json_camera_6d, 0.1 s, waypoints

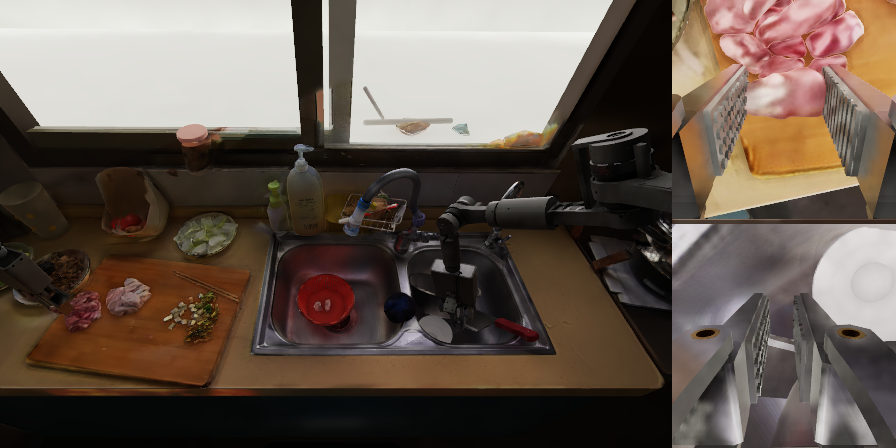R 327 260 853, 28 80 53, -80 -12 59, 12. L -668 198 771, -1 69 72, 96 21 -19, 36. Base. Camera 959, 1 -68 -73
{"right": {"position": [0.327, 0.260, 0.853], "rotation": [-0.533, 0.589, -0.608, -0.800, -0.116, 0.589], "gripper": 0.012}, "left": {"position": [-0.668, 0.198, 0.771], "rotation": [0.281, -0.692, 0.665, 0.960, 0.208, -0.190], "gripper": 0.036}, "base": [0.000, 0.000, 0.000]}

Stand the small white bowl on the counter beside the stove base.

{"right": {"position": [0.327, 0.265, 0.860], "rotation": [-0.533, 0.600, -0.597, -0.795, -0.114, 0.595], "gripper": 0.014}, "left": {"position": [-0.668, 0.198, 0.771], "rotation": [0.277, -0.693, 0.666, 0.961, 0.209, -0.182], "gripper": 0.030}, "base": [0.000, 0.000, 0.001]}
